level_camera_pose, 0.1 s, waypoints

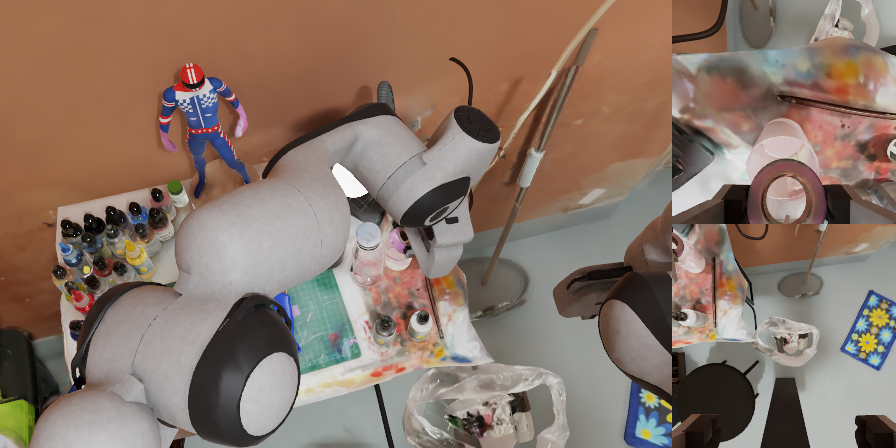R 354 737 276, 0 100 0, 99 0 13, 75. L 113 929 469, -25 97 -9, 31 -1 -95, 42. Camera 1020, 0 88 47, 100 0 0
R589684319500600500599500513075 L528732367475597491531499405042

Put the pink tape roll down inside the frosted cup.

R589684319500600500599500513077 L528738367476597492530499405032
